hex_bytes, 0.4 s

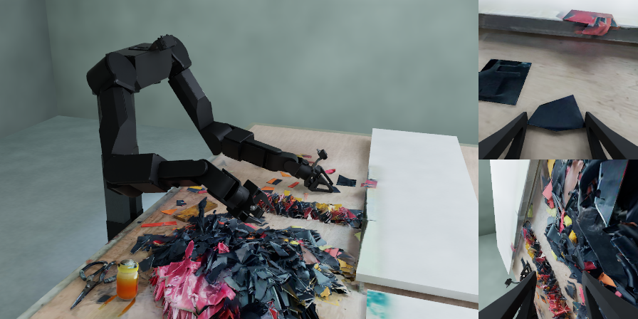R 68 676 1417, 69 65 32, -59 76 -28, 50. L 329 799 1903, 86 50 -12, -13 -1 -99, 62. Camera 812, 0 34 94, 100 0 0

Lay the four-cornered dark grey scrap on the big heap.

6627238C088477D7767F286481A7AD7DA7FB805C93
